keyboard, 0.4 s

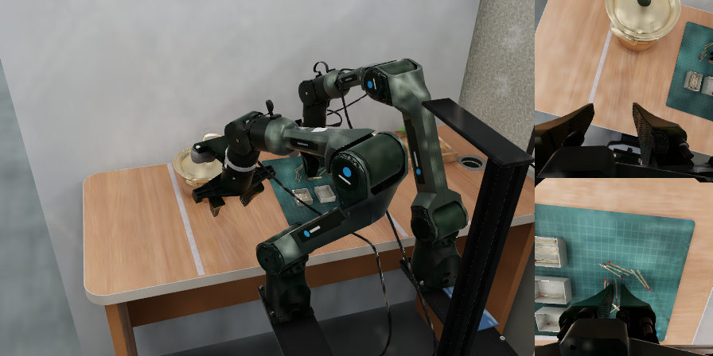R 110 719 1148, -1 100 0, -30 0 95, 9. L -75 622 869, -20 92 33, 85 0 52, 60. Camera 734, 0 54 84, 100 0 0

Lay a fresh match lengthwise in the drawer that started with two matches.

R> r2 x9
